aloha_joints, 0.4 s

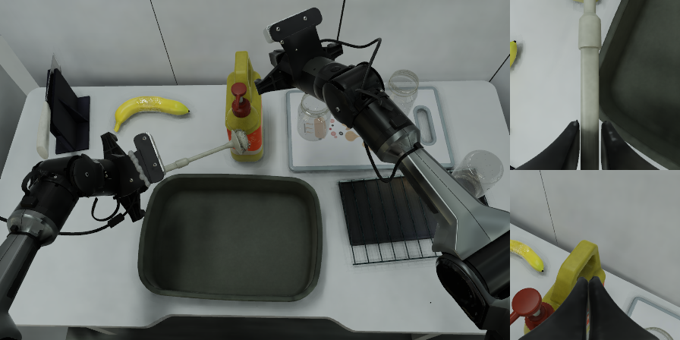R joints 34 114 -109 -1 31 0, 498 6 308, 72 46 -52, 53 -85 0, 0. L joints -3 81 -55 -14 42 74, 337 247 175, 44 -18 -88, -85 -39 -35, 15. Camera -5 0 869, 46 6 -89, 3 -100 -5
[-0.057, 1.415, -0.962, -0.248, 0.724, 1.294, 0.15, 0.586, 1.986, -1.900, -0.020, 0.549, 0.006, 0.00]

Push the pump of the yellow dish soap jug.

[-0.026, 1.459, -0.995, -0.294, 0.713, 1.341, 0.00, 0.684, 2.171, -2.228, -0.028, 0.828, 0.017, 0.00]
